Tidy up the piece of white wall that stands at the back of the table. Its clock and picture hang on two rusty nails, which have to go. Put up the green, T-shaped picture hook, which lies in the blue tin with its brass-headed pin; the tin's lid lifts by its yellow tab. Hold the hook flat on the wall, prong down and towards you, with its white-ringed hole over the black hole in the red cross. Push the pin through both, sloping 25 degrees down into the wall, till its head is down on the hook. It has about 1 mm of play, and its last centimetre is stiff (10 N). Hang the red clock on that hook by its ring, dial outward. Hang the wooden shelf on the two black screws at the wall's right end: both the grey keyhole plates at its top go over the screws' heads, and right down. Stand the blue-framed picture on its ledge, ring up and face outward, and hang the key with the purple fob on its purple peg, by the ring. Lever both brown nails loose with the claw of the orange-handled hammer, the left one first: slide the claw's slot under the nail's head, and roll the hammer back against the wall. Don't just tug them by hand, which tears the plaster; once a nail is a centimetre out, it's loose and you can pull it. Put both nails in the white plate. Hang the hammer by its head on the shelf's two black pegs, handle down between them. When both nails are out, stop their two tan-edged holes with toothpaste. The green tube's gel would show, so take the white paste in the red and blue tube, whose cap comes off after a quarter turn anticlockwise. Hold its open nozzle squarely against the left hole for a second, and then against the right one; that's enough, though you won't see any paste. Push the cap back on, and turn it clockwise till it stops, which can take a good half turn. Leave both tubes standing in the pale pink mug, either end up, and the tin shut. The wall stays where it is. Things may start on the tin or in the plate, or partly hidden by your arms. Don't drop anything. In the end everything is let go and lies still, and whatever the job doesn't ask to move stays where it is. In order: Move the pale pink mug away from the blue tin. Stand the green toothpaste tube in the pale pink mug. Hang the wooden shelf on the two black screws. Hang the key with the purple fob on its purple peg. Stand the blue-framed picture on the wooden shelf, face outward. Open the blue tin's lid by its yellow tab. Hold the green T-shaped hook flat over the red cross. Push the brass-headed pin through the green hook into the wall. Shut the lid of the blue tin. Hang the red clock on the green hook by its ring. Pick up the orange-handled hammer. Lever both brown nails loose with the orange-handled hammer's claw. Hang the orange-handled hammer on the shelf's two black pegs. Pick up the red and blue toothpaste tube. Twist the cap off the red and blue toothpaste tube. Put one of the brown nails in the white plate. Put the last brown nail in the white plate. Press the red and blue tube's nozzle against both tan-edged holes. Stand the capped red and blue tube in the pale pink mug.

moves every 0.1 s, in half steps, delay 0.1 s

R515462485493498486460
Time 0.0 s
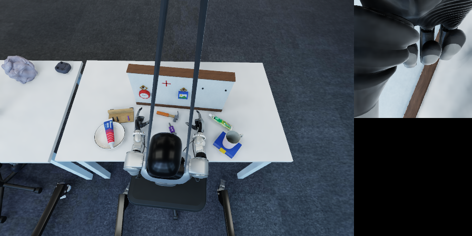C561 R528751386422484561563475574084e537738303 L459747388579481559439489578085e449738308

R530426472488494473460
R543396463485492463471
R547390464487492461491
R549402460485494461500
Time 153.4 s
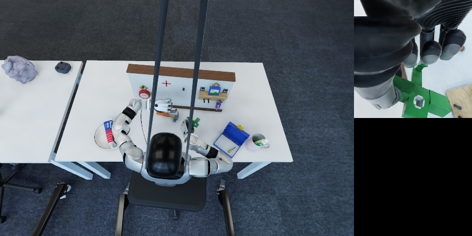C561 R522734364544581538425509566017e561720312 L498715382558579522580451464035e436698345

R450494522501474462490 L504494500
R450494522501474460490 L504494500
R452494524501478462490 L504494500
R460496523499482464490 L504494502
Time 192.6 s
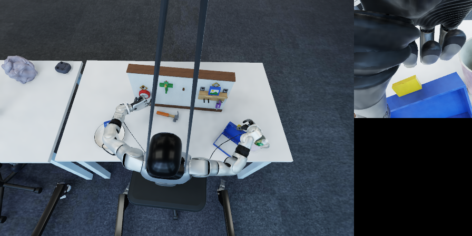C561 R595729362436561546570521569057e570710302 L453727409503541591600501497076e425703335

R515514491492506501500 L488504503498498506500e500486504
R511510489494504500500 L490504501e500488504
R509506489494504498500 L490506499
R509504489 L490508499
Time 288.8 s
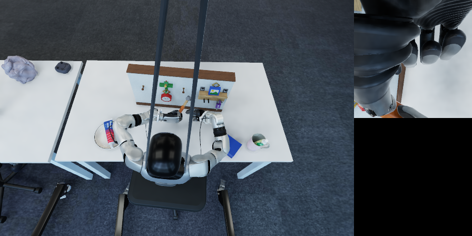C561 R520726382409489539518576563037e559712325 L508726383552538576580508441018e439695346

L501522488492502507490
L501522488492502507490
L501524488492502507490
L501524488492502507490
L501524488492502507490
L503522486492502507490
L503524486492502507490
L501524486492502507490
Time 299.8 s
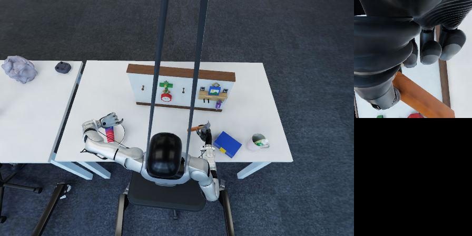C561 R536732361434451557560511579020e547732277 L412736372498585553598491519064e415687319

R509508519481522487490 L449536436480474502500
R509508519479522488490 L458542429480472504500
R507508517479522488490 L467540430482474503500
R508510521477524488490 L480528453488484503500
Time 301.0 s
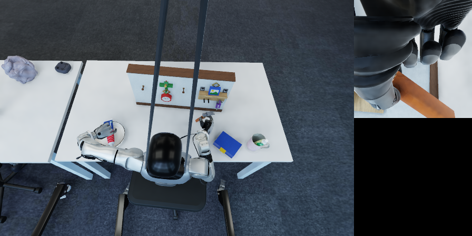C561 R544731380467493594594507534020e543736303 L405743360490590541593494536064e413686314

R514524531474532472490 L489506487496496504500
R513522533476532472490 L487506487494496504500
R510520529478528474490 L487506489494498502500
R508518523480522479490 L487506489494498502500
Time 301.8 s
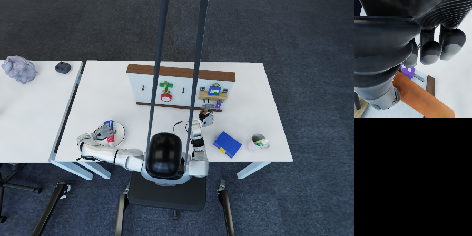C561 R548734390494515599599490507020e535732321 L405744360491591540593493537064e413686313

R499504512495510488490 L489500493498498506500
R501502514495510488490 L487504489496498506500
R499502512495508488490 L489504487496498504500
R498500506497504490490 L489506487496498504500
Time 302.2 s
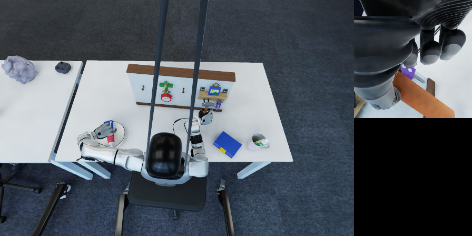C561 R549735393501519598599485502020e533730324 L405743361490591541593493537064e413686313

R494500500 L489506487496498504500
R494496498 L489506489496498504500
R494496498 L489506489494498504500
R492496499 L487506487494498504500
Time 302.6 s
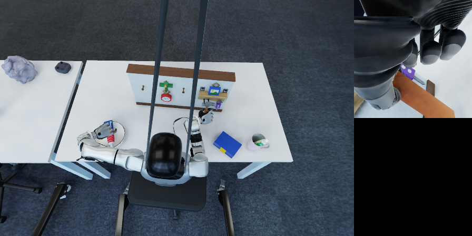C561 R549735393502519598599485501020e533730324 L405743360490590541593493537064e413686313

R492496499 L489506487494498504500
R494496498 L489504489
R492496499 L489504489
R492496499 L489504489
R492496499 L487504489
R492496499 L487504489
R492496499 L487504489
R494498498 L489504489
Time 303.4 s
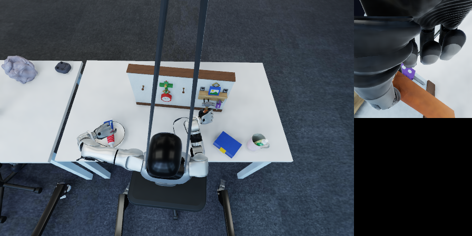C561 R548735393502519598599484501020e533730324 L405743360490591541593494537064e413686313

L489504489
L491504489
L491504491
L491504491
L493504490
L493504490
L493504490
L491504491
L491504491
L491504491
L491504491
L493504490
R501500512500502498490 L493514490
R500500526500504496490 L493524492
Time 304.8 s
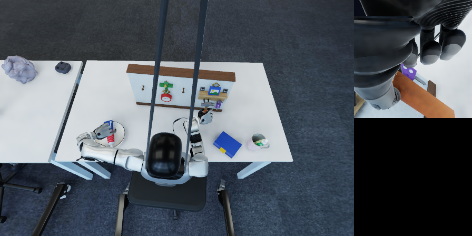C561 R548735393502519598598482502020e532729325 L404744360489591540593495537064e413687313

R503502536 L494530494
R505504538 L494528498
R507506536 L494522498
R507504534 L494518496
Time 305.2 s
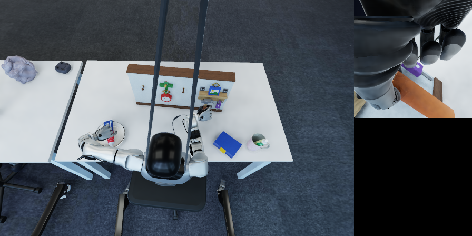C561 R548735399503519598598481500020e532726329 L404749359489591539593495537064e413689314

R506504528 L494512496
R510506521 L494512496
R511508515 L494514496
R511506511 L494514496
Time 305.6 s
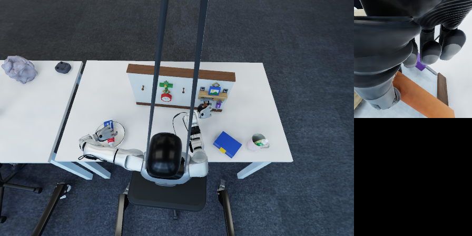C561 R549736403503520598598481501020e531724332 L404751359489591539593495537064e413691315

R509506507 L494512496
R507506508 L494512496
R504508506 L494512496
R504508504 L494508496
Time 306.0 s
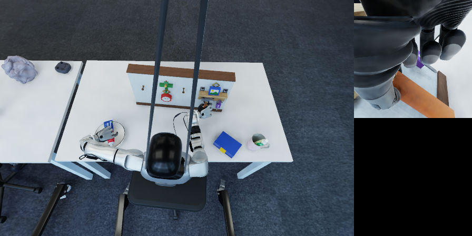C561 R549737404504518598598481500020e531723332 L404753359489591540593495537064e413693316

R502506502 L494504496
R502506500 L494502494
R502506500 L494502494
R502506500 L494502494
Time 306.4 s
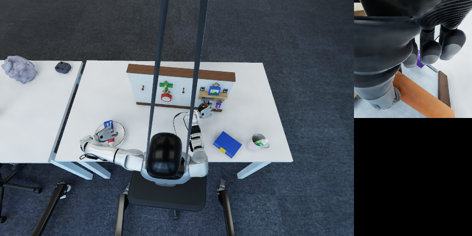C561 R550737404504517598598481500020e531723332 L404753360489591540593495537064e413693316

R502506500 L494502494
R502506500 L496504494
R502506500 L496504494
R502506500 L496504496
R502506498 L496504496
R500506498 L496502496
R500504498 L496502494
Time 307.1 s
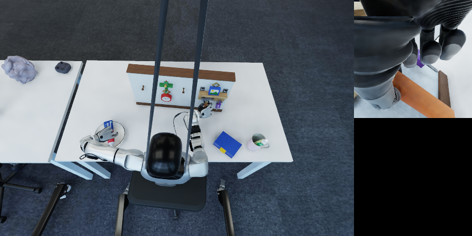C561 R550737404504518598598480500020e531723333 L404753360489591540593495537064e413694316

R502506498 L496502494
R500506498 L496502494
R500506498 L494502494
R502506498 L494502494
R500506498 L494502494
R500506498 L494502494
R502506498 L494502494
R500506498 L494502494
R500506498 L494502494
R502506498 L494500496
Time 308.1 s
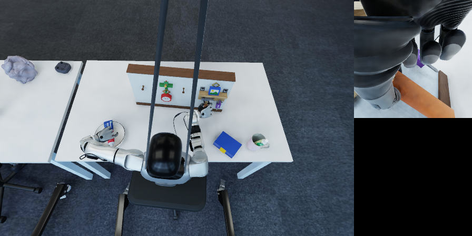C561 R550737404504518598598480500020e531723333 L404753359489591539593496537064e413694316

R500506498 L496500498
R500506498
R500506498
R500506498498500500521 L498500498500500500460
R502506498498500500521 L498500498500500500460
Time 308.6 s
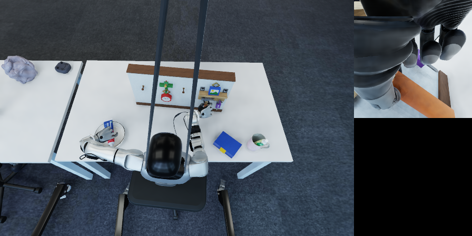C561 R550737404504518598598480500020e531723332 L404753359488591539593496538046e413694316

R500504498498500500517 L498500498500500500460
R500498500 L500500500500500500467
L500500500500500500467
L500500500500500500467
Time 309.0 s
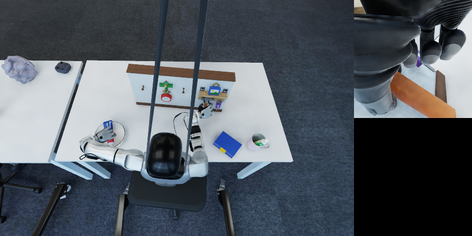C561 R550739404504519598598480500034e531723332 L403753359488591539593496538035e413694316

hold
hold
hold
hold
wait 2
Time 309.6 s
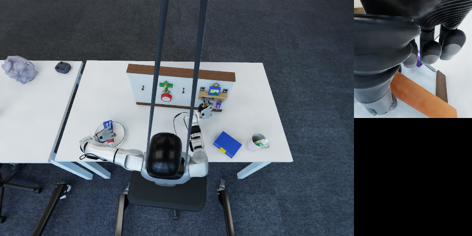C561 R550738404504519598598481500034e532724331 L403753359488591539593496538035e413692315

hold
R498500474 L502470502
R496500448502498500500 L504440504
R495494454 L508444501
R493482464512488499500 L525454508490498497490
R495484464514482499500 L536450519484492497490
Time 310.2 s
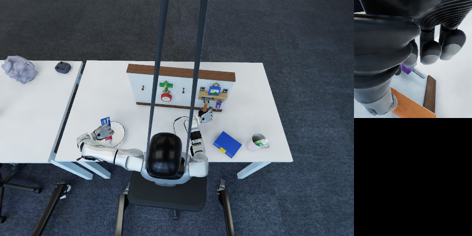C561 R550739397503518598598481501034e534729326 L403745360487591539592496540035e413686313

R498490468512484501500 L531452518486492499490
R490486477516478501500 L544466519478490498490
R492488479518474501500 L554468528474488498490
R496490480518474499500 L555462532478488498490
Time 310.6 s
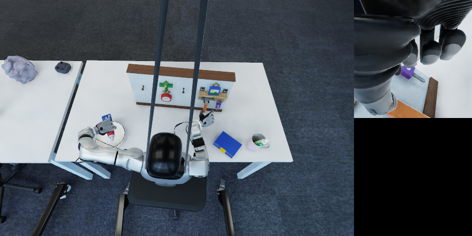C561 R550738390490510599597479512034e539733317 L409736364484595527588501548035e414680310

R491486483520472498500 L558464528474486498490
R491488481520468496500 L563460531474482496490
R495490484516474497500 L558464530480486496490
R493484485516472495500e525500460 L564464527477486494490
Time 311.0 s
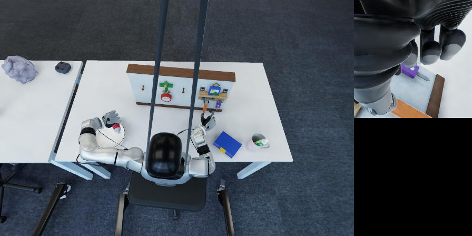C561 R549737387473502596593475527034e546733308 L418731369482598510582509556035e414679312

R495486482515468493500e527496456 L568462529474482496490
R501488484514476493500 L560464528481488493490
R501482486513474491500 L560464526479484494490
R499484482513470489500 L564462527476480496490
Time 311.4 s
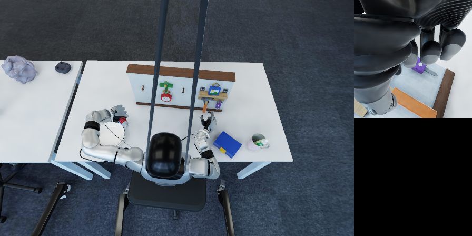C561 R547736385457497590586470540034e552732301 L425727372481598492575519563035e416679318

R500484474513464481500 L585456532471476494490
R494484476513462481500 L582458528469474494490
R494486476510464477500 L580464522467472494490
R496488476508464475500 L582468518467474494490
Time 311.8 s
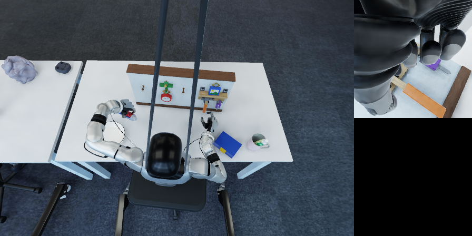C561 R546734381439497579573460555034e557729297 L437722376484595474567530568035e418679324

R494488476506466471500 L577472514467470494490
R494488478504468470500 L577474512467472494490e534506550
R492488479504472468500 L577478508467470494490e536508547
R494488478503474466500 L579476506471472494490
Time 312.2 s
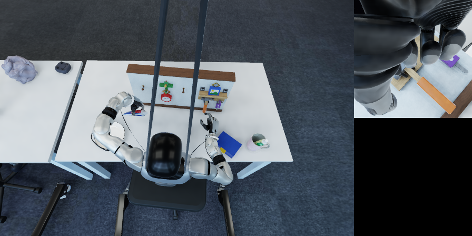C561 R543732377422508562549446569034e563722294 L451720378492585448554547570035e425680334

R490488479503478462500 L578478502471472494490
R486484479503480460500 L578484498471472494490
R480482479507488457500 L576490494469472494490
R481482481509494455500e507488485 L573494490468472496490
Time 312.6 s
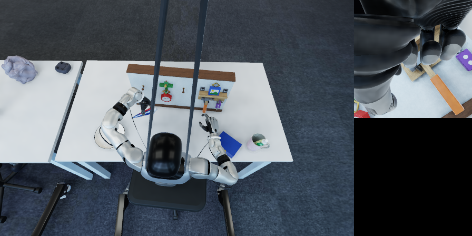C561 R539730373418526550525437573034e566718293 L463720377504573432543560567035e432681342

R479482486515500455500e501498486 L573498486468474496490
R481480489519506454500 L575500482470472496490
R481478493523510458500 L575504478470472496490
R479484492525514460500 L574506476470474496490
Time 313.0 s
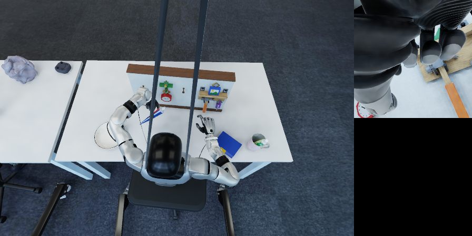C561 R533728370426542552507427568034e566718291 L475722373518557420532574560035e440683346

R479484494529516464500 L574512470468474496490
R480484496533516463500 L572516466468474496490
R482484497536516467500 L569524461468474496490
R482486499536516469500 L569526459472476496490
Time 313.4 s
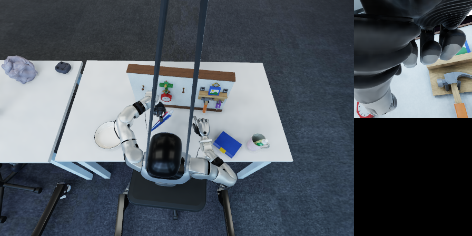C561 R528726369438545564495416554034e564721292 L486727367532539414523585547035e446686349

R490490501526512478500 L552516470480484496490
R492492501528512478500 L533500483492494497490
R490494501532514475500 L516490497
R482492501538514473500 L512488499
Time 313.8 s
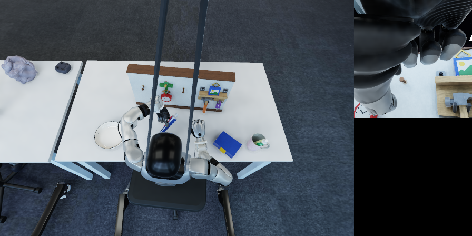C561 R524724368446539575487409539034e560726294 L491731364540531414519589541035e449689350

R482494501540514471500 L512488499504504496490
R482494501540510473500 L512488499504504498490
R482496503540510473500 L512488499504504496490
R480498504540508473500e461526513 L510488499504504498490
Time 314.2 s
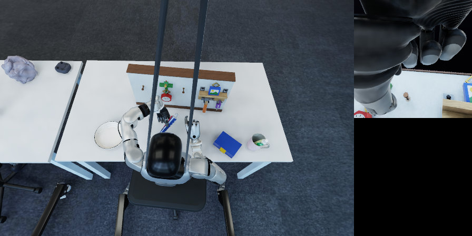C561 R519722369455527585475405517034e554731297 L491731364541531414519589541035e449689350

R480498504542508475500e459524513 L512488497504506496490
R482498505540506475500 L510488499504506498490
R486500507534506477500 L510488499504506496490
R490500507527506482500 L510488499504506496490
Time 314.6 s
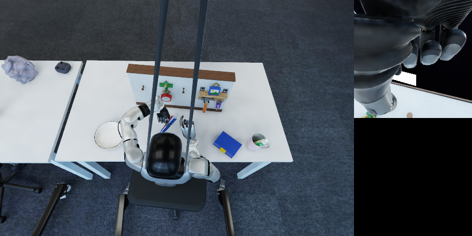C561 R514721369458511590463407495034e548734300 L491731364541531414519589541035e449689350

R492502507523506486500 L512488497504506498490
R492502507521504488500 L510488499504504498490
R494502506519504489500 L510488499504504498490
R494502506519504489500 L510486499504506496490
